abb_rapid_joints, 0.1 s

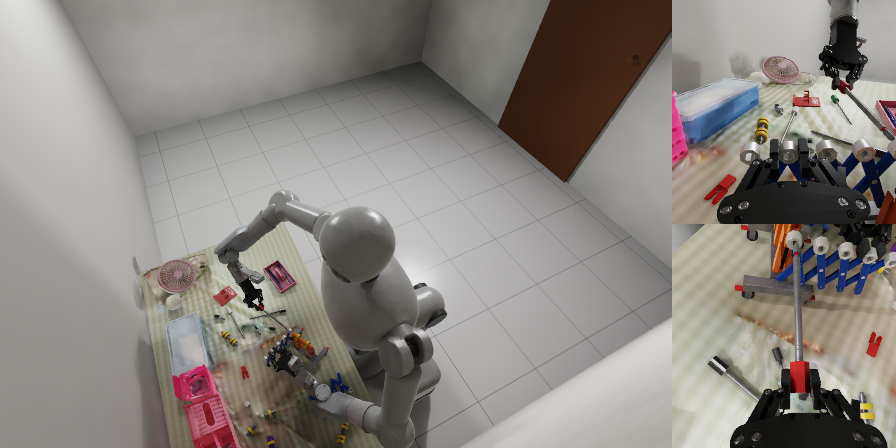R joints 53 60 -90 -58 30 -57 67, 328 -306 148, -18 73 -65, 86 44 26, 18. L joints -20 25 80 -67 -31 -41 -5, 340 -92 145, 46 -89 3, -89 -46 0, 18. Camera 327 463 1615, -26 -56 -79, -90 43 0
T_ROB_R: MoveAbsJ [52.9,60.5,-90.1,-58.4,29.7,-56.6,66.5], vmax, fine, tool0;
T_ROB_R: g_MoveTo 17.8;
T_ROB_L: MoveAbsJ [-19.6,24.8,80.1,-67.3,-31.3,-40.7,-5.2], vmax, fine, tool0;
T_ROB_L: g_MoveTo 17.7;

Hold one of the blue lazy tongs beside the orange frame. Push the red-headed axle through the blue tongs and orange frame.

T_ROB_R: MoveAbsJ [52.8,60.9,-90.2,-60.0,28.6,-55.6,65.3], vmax, fine, tool0;
T_ROB_R: g_MoveTo 0.0;
T_ROB_L: MoveAbsJ [-19.5,26.8,80.0,-69.8,-31.9,-39.6,-5.2], vmax, fine, tool0;
T_ROB_L: g_MoveTo 0.0;
